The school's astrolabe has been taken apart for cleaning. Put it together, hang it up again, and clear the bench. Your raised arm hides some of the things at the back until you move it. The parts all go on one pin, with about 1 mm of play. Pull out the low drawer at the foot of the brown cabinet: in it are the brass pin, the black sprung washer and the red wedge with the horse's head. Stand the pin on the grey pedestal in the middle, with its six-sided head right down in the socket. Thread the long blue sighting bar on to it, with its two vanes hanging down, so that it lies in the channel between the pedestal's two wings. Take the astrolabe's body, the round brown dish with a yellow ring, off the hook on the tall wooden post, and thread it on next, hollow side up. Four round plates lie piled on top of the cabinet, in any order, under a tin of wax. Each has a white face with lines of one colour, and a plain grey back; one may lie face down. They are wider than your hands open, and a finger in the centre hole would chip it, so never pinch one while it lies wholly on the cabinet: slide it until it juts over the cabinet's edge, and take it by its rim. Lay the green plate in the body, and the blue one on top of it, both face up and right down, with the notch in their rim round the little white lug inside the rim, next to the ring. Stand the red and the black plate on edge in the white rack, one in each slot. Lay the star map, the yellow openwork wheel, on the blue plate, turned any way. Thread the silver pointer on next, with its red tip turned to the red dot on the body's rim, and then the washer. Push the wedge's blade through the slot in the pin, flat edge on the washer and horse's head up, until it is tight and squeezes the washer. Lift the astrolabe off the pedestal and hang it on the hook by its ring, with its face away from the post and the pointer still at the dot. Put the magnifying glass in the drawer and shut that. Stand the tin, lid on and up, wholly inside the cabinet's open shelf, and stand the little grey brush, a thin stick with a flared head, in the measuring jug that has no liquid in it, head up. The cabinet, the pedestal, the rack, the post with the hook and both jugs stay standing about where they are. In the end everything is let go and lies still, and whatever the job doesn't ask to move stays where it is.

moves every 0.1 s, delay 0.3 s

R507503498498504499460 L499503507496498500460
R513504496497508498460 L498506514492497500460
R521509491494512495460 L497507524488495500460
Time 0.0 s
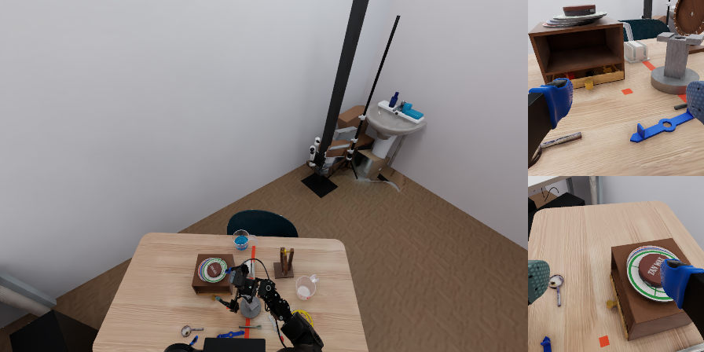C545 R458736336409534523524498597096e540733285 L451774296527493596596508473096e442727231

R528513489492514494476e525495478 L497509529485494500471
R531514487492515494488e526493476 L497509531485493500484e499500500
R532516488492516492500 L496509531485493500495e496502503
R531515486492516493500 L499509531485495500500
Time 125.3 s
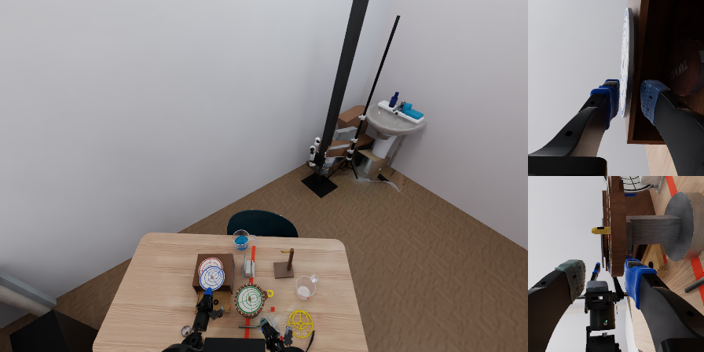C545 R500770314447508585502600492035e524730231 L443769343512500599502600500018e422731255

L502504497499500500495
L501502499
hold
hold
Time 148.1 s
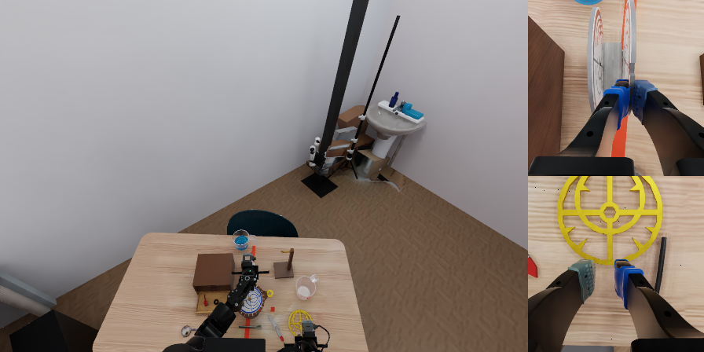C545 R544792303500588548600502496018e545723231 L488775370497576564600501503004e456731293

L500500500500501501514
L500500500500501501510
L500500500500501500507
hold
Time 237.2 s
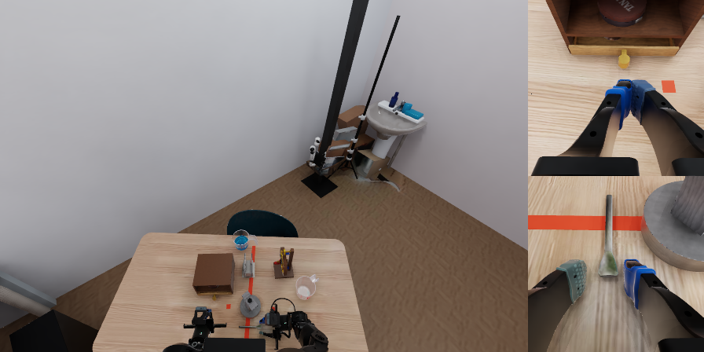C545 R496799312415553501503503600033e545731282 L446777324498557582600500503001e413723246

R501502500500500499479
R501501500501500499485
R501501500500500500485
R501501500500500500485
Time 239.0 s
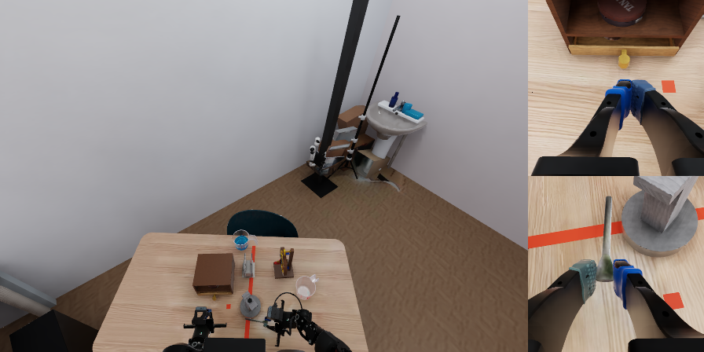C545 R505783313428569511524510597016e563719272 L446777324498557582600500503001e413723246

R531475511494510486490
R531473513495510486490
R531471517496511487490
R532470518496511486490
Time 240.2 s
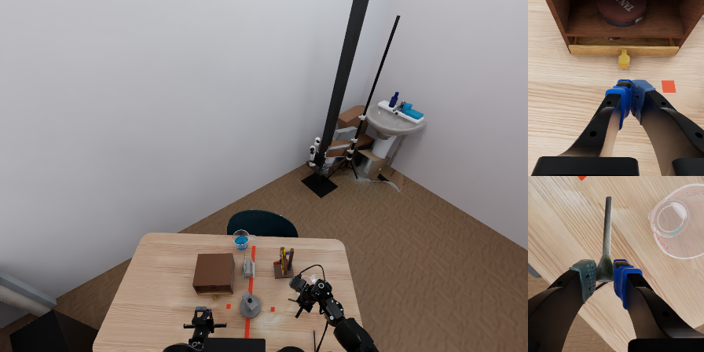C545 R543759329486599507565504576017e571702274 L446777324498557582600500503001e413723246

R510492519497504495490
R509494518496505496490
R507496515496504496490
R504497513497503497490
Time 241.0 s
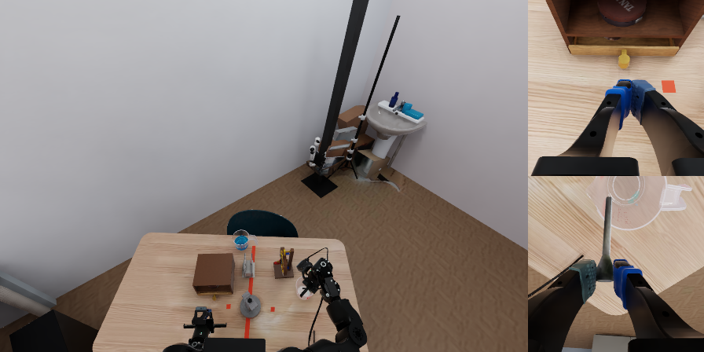C545 R554756339504600495575501566017e566704287 L446777324498557582600500503001e413723246

R504495510499502499490
R502498508498502499490
R501499506
R498499504
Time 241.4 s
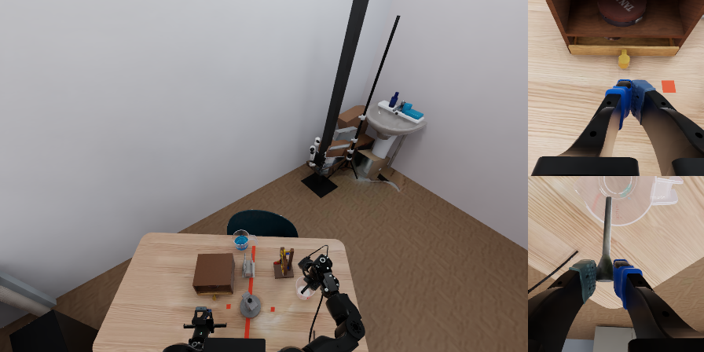C545 R556756340508599491576500565016e565702290 L446777324498557582600500503001e413723246

R499499502
hold
hold
R498500501
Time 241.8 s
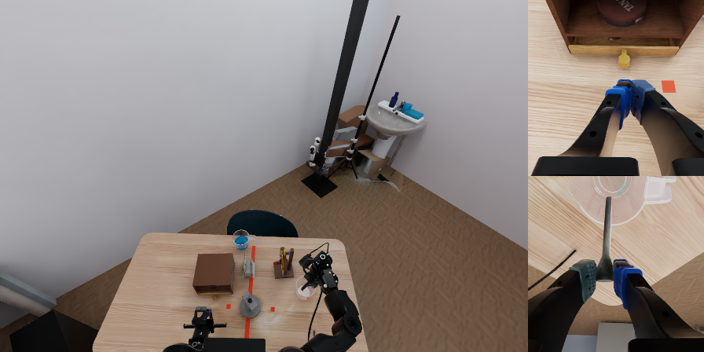C545 R557755342509599489578500563016e564702292 L446777324498557582600500503001e413723246

R498500501
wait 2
R500511501
R500522501499500500490
R500533499
R499535499
R499527498
R499521498
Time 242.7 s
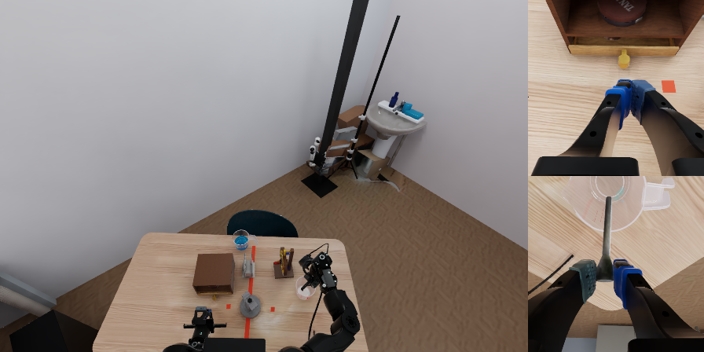C545 R557760343508599490578500563016e563703293 L446777324498557582600500503001e413723246

R499519499498500499490
R499519498
R498516499
R499512499
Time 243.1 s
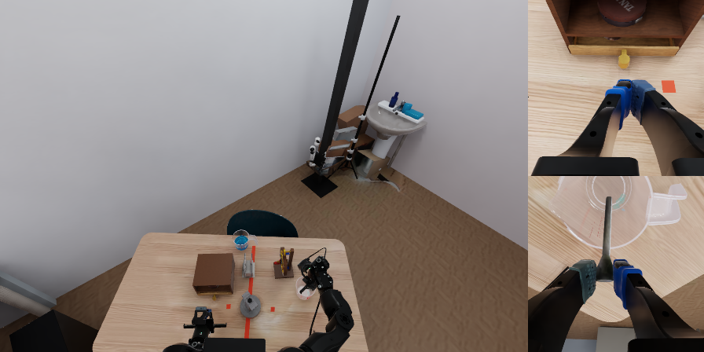C545 R557770343509599489578500563016e560707295 L446777324498557582600500503001e413723246

R500509498
R500509498
R500509498
R500510498
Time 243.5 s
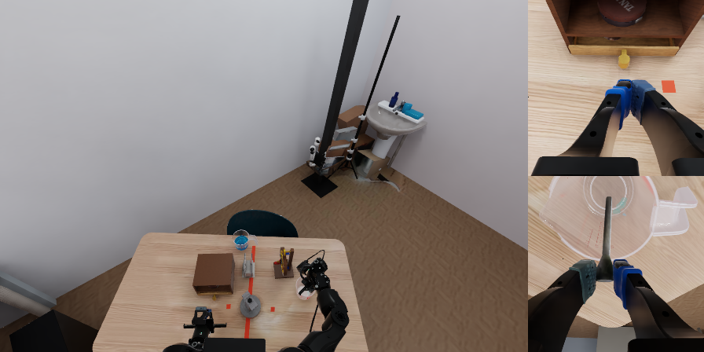C545 R557775344509599488578501563016e558709296 L446777324498557582600500503001e413723246

R500509499
R500506498
R499503498
R500502499500499500519
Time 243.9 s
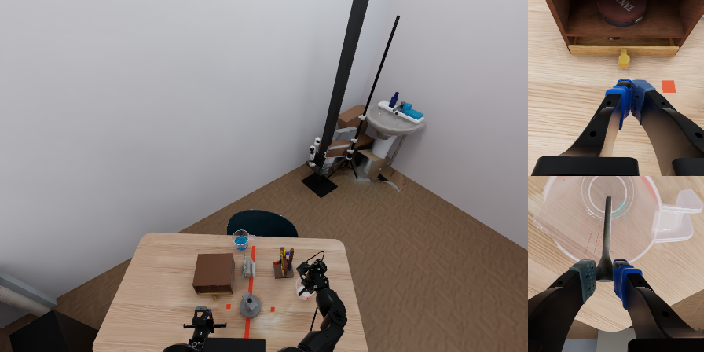C545 R557778344509599488578501563016e557710296 L446777324498557582600500503001e413723246

R500502499500500500519
R500502499499500500516
R500501499
hold
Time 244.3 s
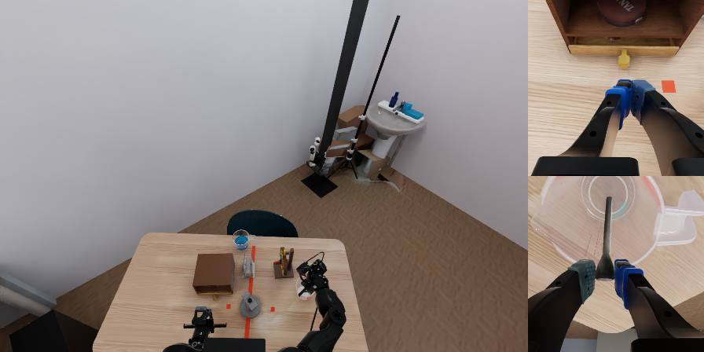C545 R557778343509599488578501563025e556710297 L446777324498557582600500503001e413723246

hold
hold
hold
hold
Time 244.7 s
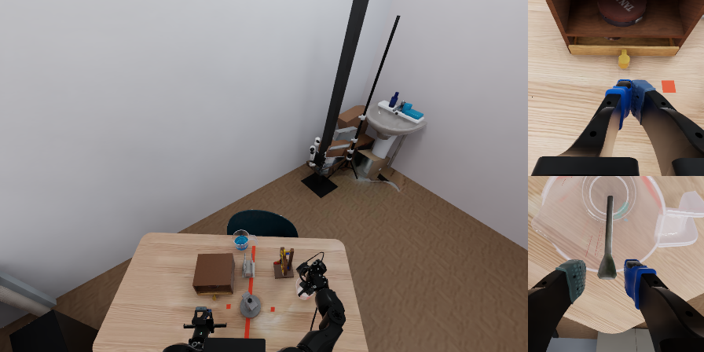C545 R557779343509599488578501563034e556710297 L446777324498557582600500503001e413723246

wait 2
R500491500
R499482501
R498470504
R502460505
R502462506
R502467505503501500500
R502481503
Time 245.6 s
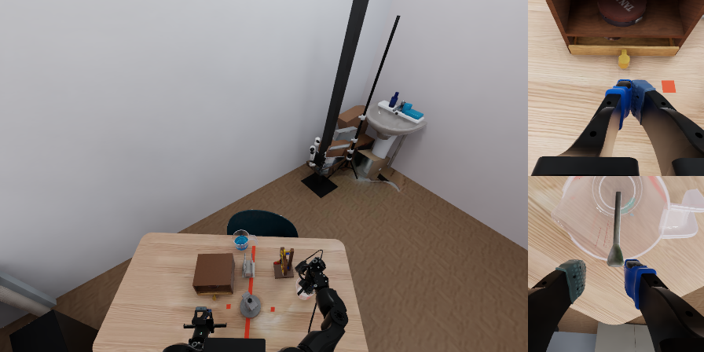C545 R555770343509598485577503564034e558708296 L446777324498557582600500503001e413723246

R502491503
R502497501
R502499500
hold
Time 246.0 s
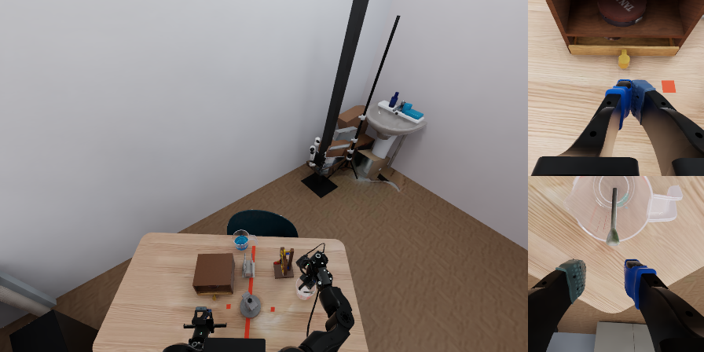C545 R555762344509599487577502564034e560704295 L446777324498557582600500503001e413723246

hold
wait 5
L500501500500500500538
L500501500500500500538
L500500500500500500525
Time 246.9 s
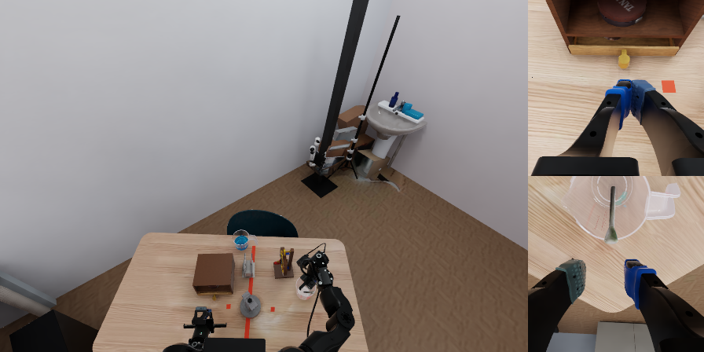C545 R556762344509599487577501564034e560704295 L446777324498557582600500503001e413723246

L500500501500500500506
hold
hold
hold
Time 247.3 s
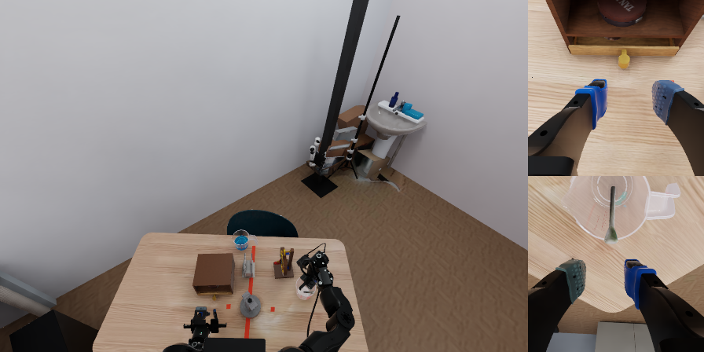C545 R556762344509599487577501564034e560704295 L446777324498557582600500503039e413723246

hold
hold
hold
hold
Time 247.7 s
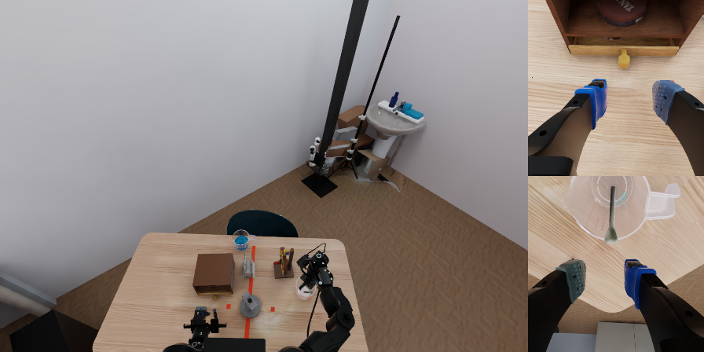C545 R556762344509599487577501564034e560704295 L446777324498557582600500503039e413723246

hold
hold
hold
hold
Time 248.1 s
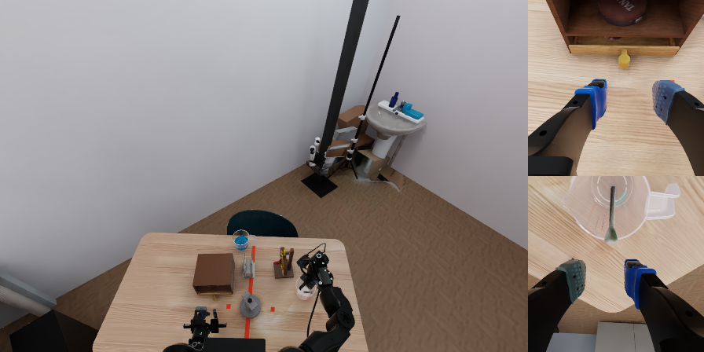C545 R556762344509599487577501564034e560704295 L446777324498557582600500503039e413723246

hold
hold
hold
hold
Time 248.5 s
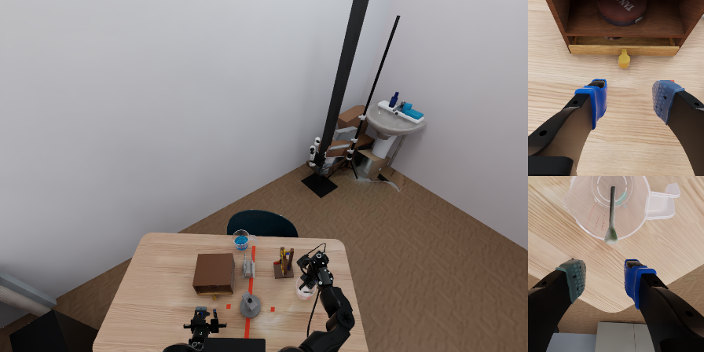C545 R556762344509599487577501564034e560704295 L446777324498557582600500503039e413723246

done
